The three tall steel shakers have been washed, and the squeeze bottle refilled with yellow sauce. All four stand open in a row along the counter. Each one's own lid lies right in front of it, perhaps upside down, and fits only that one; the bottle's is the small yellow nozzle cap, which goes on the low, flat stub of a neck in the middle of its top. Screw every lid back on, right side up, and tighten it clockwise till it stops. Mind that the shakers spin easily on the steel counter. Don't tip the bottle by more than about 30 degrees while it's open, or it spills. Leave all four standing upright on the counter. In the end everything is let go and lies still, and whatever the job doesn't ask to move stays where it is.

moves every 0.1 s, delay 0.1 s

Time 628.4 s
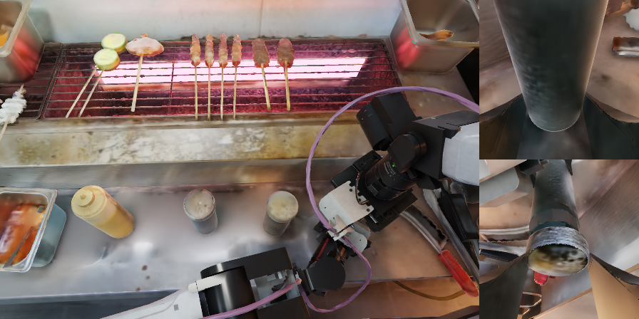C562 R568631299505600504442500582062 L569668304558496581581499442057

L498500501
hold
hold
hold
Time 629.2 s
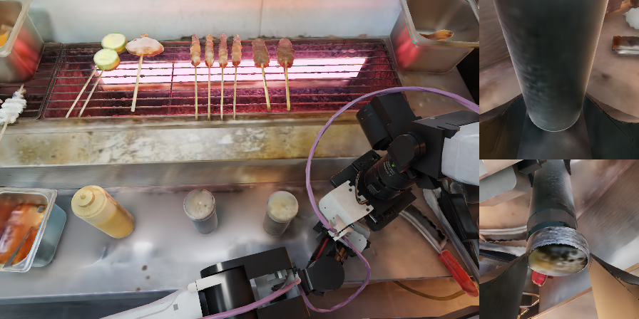C562 R568632300505600503441501581062 L569668303558497581581499441057

R502512496495501498490
R502511497496501498490
R502510497496501498490
R503506499498501498490
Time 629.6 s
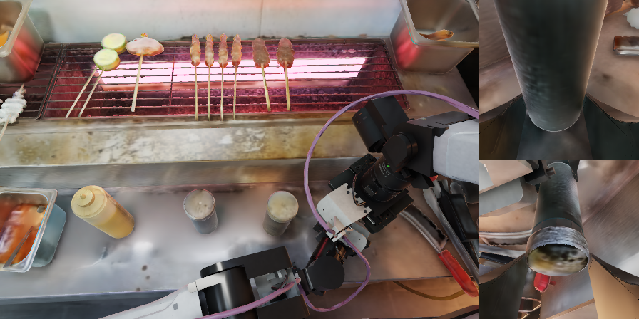C562 R568635299506600500441504581062 L569668304558497581581499442057

R503503499
R503503499
R503503499
R503503499
R502503499
R502501499
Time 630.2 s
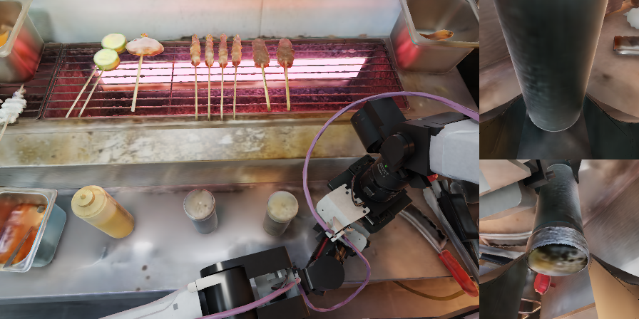C562 R568635299506600499441504581062 L569668304558497581581499442057

R502501499
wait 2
R501507499500507500490
R501514498501514501490
R501515498501511501490
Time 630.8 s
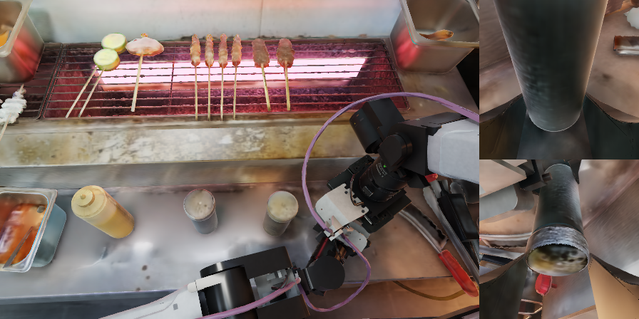C562 R568636299506600500446503584062 L569668304558497581581499442057

R501516497500506501490
R501515497499506500490
R502514498498508500490
R502514497498520500490
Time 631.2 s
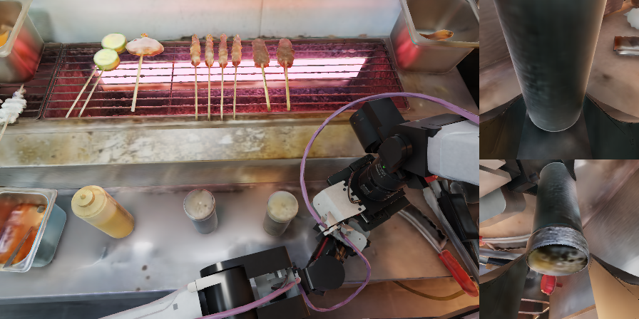C562 R568636299506600501451502587062 L569668304558497581581499442057

R501513498498530501490
R500512499499544501490
R500511499499554502490
R499511499499557502490
